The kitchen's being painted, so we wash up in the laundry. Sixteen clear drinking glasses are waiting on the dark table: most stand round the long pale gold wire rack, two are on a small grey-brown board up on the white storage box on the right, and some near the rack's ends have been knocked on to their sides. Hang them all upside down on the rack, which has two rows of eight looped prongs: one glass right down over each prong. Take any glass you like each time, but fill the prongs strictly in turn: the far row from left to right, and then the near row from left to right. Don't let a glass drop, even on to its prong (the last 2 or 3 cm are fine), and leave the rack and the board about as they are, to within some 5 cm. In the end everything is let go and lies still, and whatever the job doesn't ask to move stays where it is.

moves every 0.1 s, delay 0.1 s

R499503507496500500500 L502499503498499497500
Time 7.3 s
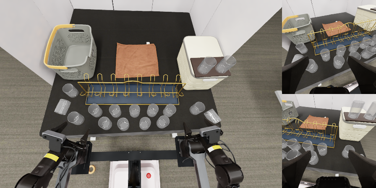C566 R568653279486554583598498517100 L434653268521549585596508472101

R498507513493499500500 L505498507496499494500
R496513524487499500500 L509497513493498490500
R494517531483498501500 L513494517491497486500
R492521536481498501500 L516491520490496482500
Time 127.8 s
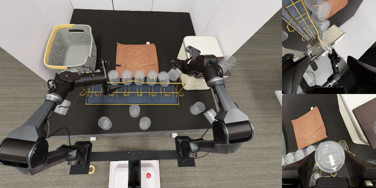C566 R557650354487589545592527473067 L479636328581543540498434575097

R516506515503497485490
R516505515504497485490
R514504514504497488490
R511503514504498490490
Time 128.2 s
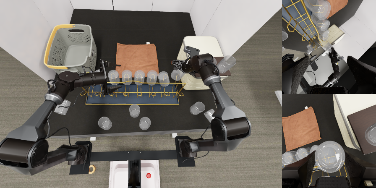C566 R561653356498589545596514476067 L479636328581543540498434575097

R509505513504498491490
R509506513503497491490
R509506513503497491490
R509506512503498491490
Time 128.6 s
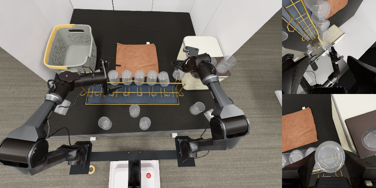C566 R563654357504589546597508478067 L479636328581543540498434575097

R507505511503498492490
R505503509503498495490
R503502508503499497490
R503501507503499497490
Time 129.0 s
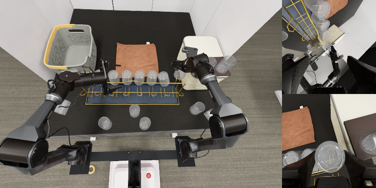C566 R565656359508588546598502480067 L479636328581543540498434575097

R503501507502499497490
R502501507502499497490
R502501506
R501500504
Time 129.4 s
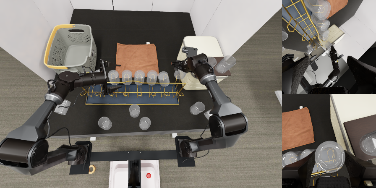C566 R565656360509588547598500480067 L479636328581543540498434575097

R501500502
hold
hold
hold
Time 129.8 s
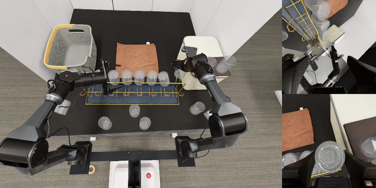C566 R565656360510587548598500481067 L479636328581543540498434575097

R500514499502500500490
R501528498503500500490
R501538498504500500490
R502538499506500500490
R501523500506500500490
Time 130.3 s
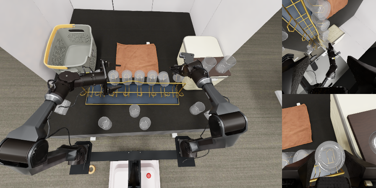C566 R566667359510587549598499481067 L479636328581543540498434575097

R501520501505500500490
R500522501503500500490
R500521501
R500519500
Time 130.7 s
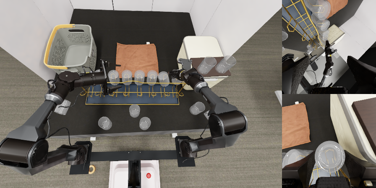C566 R566676359511584553598500481067 L479636328581543540498434575097

R500510500501500500514
R500503501501500500511
R500501500500500500506
R501503497
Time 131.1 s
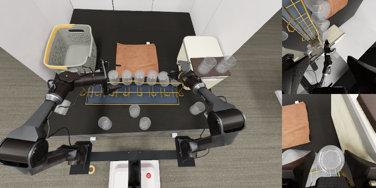C566 R565679360510583555598500481078 L479636328581543540498434575097

R502503497
R502503497
R502493498
R502483498
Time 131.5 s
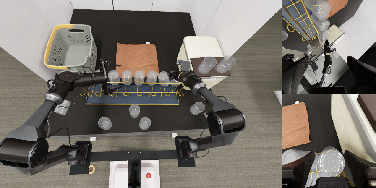C566 R565679360510583554598500481078 L479636328581543540498434575097

R500474498
R499468498
R495462497500502500500
R491456496501503500500
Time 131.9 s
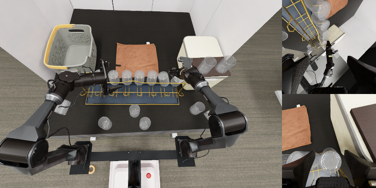C566 R565670360511583554598500480078 L479636328581543540498434575097

R496446494502505500520
R503439493503508499520
R514436491505511499510
R521436489506512498500
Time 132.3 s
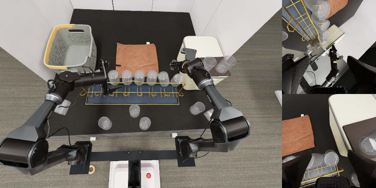C566 R564655360513581556597500477096 L479636328581543540498434575097

R535443491507514496500
R545448493508515495500
R549465498508514496500
R548478500506513497500
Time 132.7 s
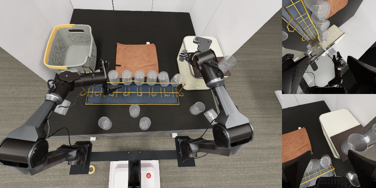C566 R572634359523576561593500464097 L479636328581543540498434575097

R542488502505511497500
R533490503505509498500
R527492504505507498500
R523494504504505498500
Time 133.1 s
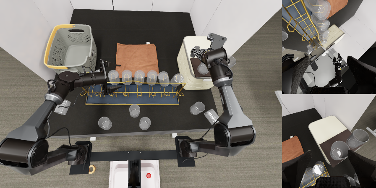C566 R587629360533571562588500452097 L479636328581543540498434575097

R520496504503504499500
R516497504503504499500
R514498503502503499500
R512499503502503499500
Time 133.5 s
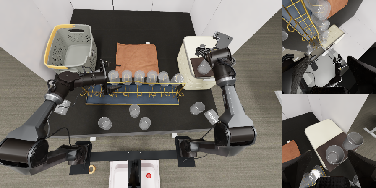C566 R593627361537568563585501448097 L479636328581543540498434575097

R512499503501503499500
R512500503501503499500
R511500503501503499500
R508501503
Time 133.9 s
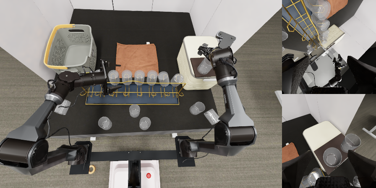C566 R596626361539567563584502446097 L479636328581543540498434575097

R505501503
R504501503
R503501502
R503501502
R504501502
R503501502
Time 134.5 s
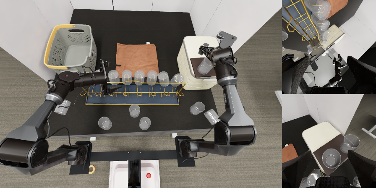C566 R598626362540566563583502445097 L479636328581543540498434575097

R502501501
hold
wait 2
R502512500
R503524500
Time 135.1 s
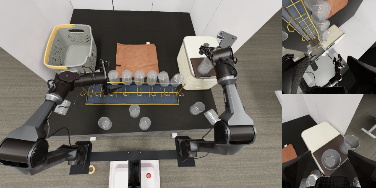C566 R598627362541566563583502444097 L479636328581543540498434575097

R504534500
R505536499
R504530498
R502525498
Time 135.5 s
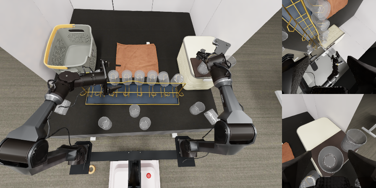C566 R599637363541567562583501444097 L479636328581543540498434575097

R500517498
R499511498
R500505497501500500460
R500501497501500500460
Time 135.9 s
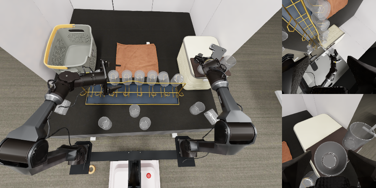C566 R600645363541566562583501444090 L479636328581543540498434575097

R500499497500500500474
R499499497500500500490
R499499497500499500490
R499499497500499500490
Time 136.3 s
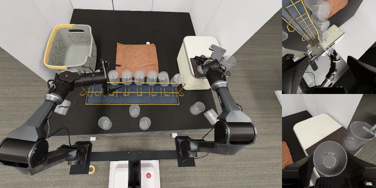C566 R600645363541566563583502444067 L479636328581543540498434575097

R500489497
R500479497
R492469495500500504490
R484460494502500508490
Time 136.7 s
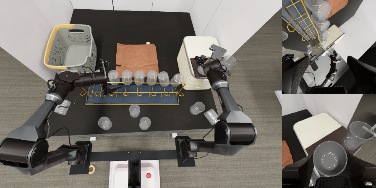C566 R600644362540568561583501444067 L479636328581543540498434575097

R471465491503500514490
R461473489503499518490
R467483491503499515490
R465489491502499516490
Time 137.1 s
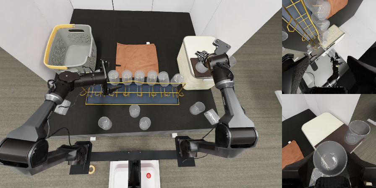C566 R592636359531573561581513443067 L479636328581543540498434575097

R462491491503499519490
R466491492503499517490
R463491492504500518490
R459493491503500520490
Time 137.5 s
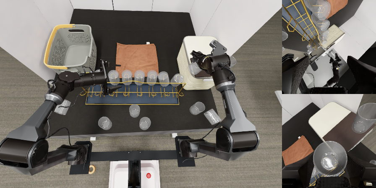C566 R582636356518578560578526443067 L479636328581543540498434575097

R465494492503500517490
R462497491502500518490
R459498490502500520490
R464496491502500518490
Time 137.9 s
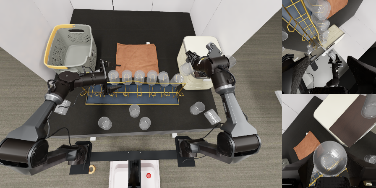C566 R571636352504580560571540442067 L479636328581543540498434575097

R461495491502500519490
R458494492503500521490
R463494494503500519490
R461493494503500520490
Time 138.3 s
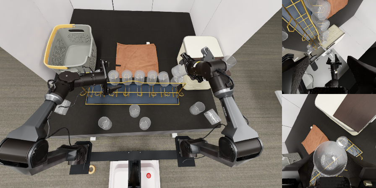C566 R560638348489581558562551440067 L479636328581543540498434575097

R457493493502500521490
R463492494502500518490
R460491493502500520490
R457491492502501522490
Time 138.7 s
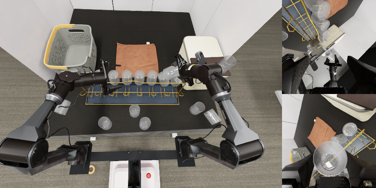C566 R550639345476579556552559439067 L479636328581543540498434575097

R462491493502501520490
R460490493502501521490
R457489492502501522490
R461488494502501520490
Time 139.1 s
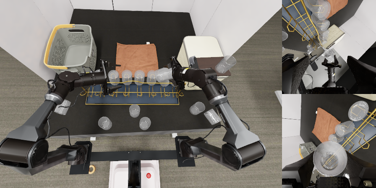C566 R538640341461574555538567437067 L479636328581543540498434575097

R460488493501502520490
R457487492501502521490
R460487493501502520490
R458486493500502520490
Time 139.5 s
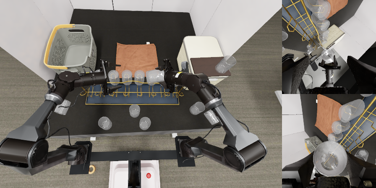C566 R527641338450568554527571435067 L479636328581543540498434575097

R458485494500502520490
R459485494500503519490
R466488496500503516490
R472490499500503512490
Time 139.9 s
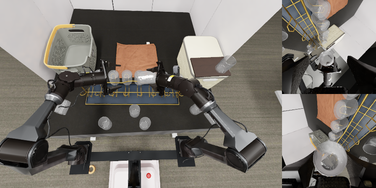C566 R513639334438558553512574433067 L479636328581543540498434575097

R476491501500502510490
R479491501501502508490
R482491502501501507490
R485491502501501506490
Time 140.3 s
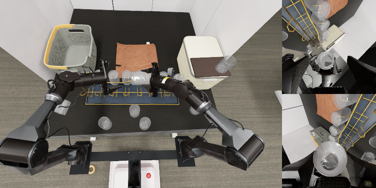C566 R507639333435555553506573432067 L479636328581543540498434575097

R487491503501501505490
R487490502502502505490
R487488503502502506490
R488487503502502506490
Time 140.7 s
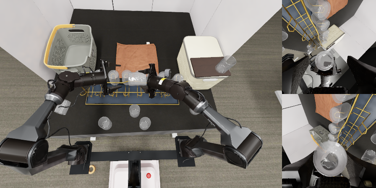C566 R503640332434554552504572431067 L479636328581543540498434575097

R491488504502501505490
R493488504503501504490
R494487505503501504490
R495487504503501504490
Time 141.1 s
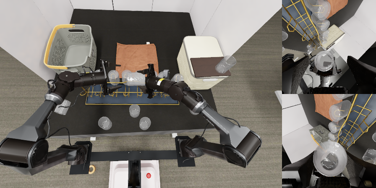C566 R502640332433553552503572430067 L479636328581543540498434575097

R495487504503501504490
R495487504503501504490
R496489504502501503490
R498492503
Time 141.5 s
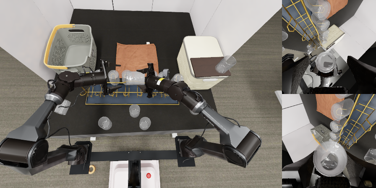C566 R501639332433552553502573432067 L479636328581543540498434575097

R499497501
hold
hold
hold
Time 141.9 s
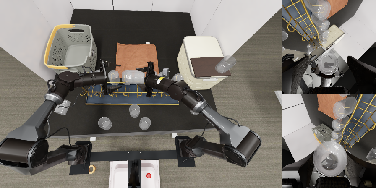C566 R501637333432550554500573432067 L479636328581543540498434575097

hold
L512498498
L524496496500502499500
L531495496
L533496497
L527499500
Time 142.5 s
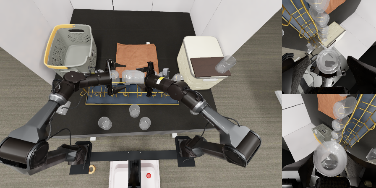C566 R501637333432550554500574432067 L487635327582542539500432573097

L520502502
L510503503498499500460
L504504503498499500460
L501504502498500500474
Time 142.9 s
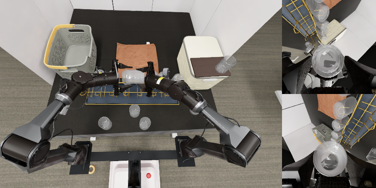C566 R501637333432550554500574432067 L493634327582542539499432574083

L501504502499499500490
L501503502499499500490
L501504502499499500490
R500501499500500500526 L500503502
R500501499500500500526 L500503502
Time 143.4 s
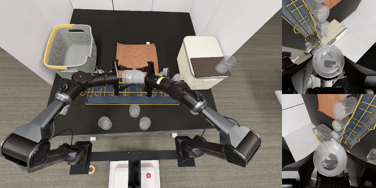C566 R501637333432550554500574432071 L493634327582542539500432574068

R500501499500499500517 L500502501
R501503499 L500496498
R501503499 L500494498
R501503498 L500494498
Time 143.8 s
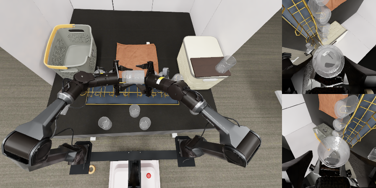C566 R500636333432549555499574433092 L493637328581543539500434575068

R501503499 L500495498
R509503499 L490495498
R517503499 L481496499
R526505496499499498500 L469500499501501502490
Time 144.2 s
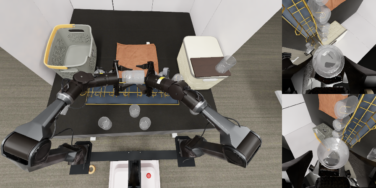C566 R501636333432549554500574433092 L492636327581543539499433575068

R530508494499498496500 L461503500501501505490
R525514488499495491500 L457507498502501512490
R518519483500492487500 L455511496503501518490
R510517485500493489500 L468509496503501515490
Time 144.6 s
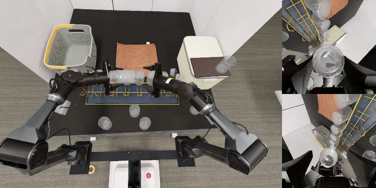C566 R510638331432552552506574433092 L480637327578548540504433574068

R507520483500491486506 L470508497503500517490
R505524481500490483506 L468508497503499520490
R504528476500488480500 L464509497504499523490
R502530474500487478500 L462511498504499524490
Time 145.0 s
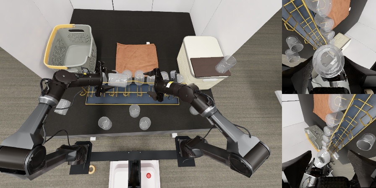C566 R512643327435560547520573435097 L472640325569560540517433572068

R502529474500487478500 L462511499504499525490
R502529475500488479500 L462510499504498526490
R502530475499488479500 L462509499504498526490
R502531475499489478500 L463509499504498526490
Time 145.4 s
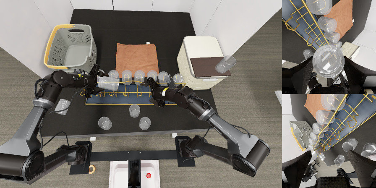C566 R511652317445574538549565442097 L459645323547577542537439570068

R502532475499489478500 L464509499504499525490
R502533476499489477500 L464508500505499526490
R502533476500489477500 L464507501505499526490
R503533476500489477500 L463508500504499526490
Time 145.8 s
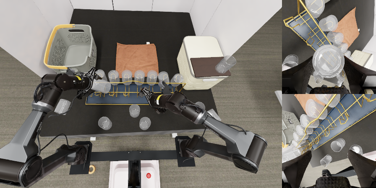C566 R510660308458585532570553452097 L448649322524586545553450568068

R503532476501489477500 L462509500504499527490
R504532476501489477500 L461510499504499527490
R504532476501489477500 L461508500504499527490
R505531476501490478500 L462507501504499526490
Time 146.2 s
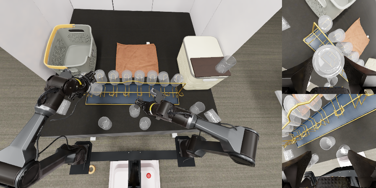C566 R509668300472592529585538463097 L439652320502588547564463567068

R505523484501494483500 L473503502503500519490
R506520487502495485500 L476502502503500517490
R505518488502495486500 L478502502503500516490
R505518488502495486500 L478502501502500516490
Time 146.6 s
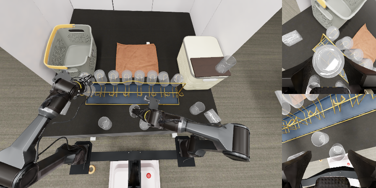C566 R509676292487595528594521474097 L430654320482586548571478567068

R506516490502496488500 L480501502502500514490
R506514492502497490500 L483500502502500512490
R506512494501498491500 L485500502502500510490
R506511494501498491500 L486500501502500510490
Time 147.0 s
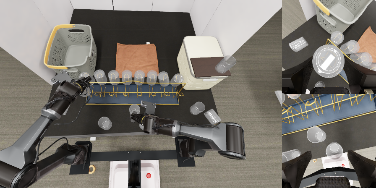C566 R509680288494595529597512480097 L425656319471582549573486566068

R506511495501498491500 L486500501502500510490
R505510495502498491500 L486500502502500510490
R505509496502498492500 L487499502501500509490
R504507498502499494500 L490499502501500507490
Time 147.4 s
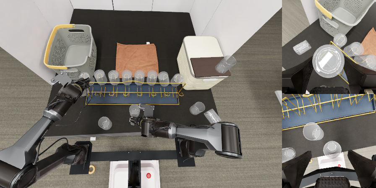C566 R510682286500595530598505484097 L422656319465580550574491566068

R504505500502500496500 L493498502501500505490
R504504502501501497500 L494499502501500504490
R504503502501501497500 L495499502500500504490
R504504502501501497500 L495499501500500504490
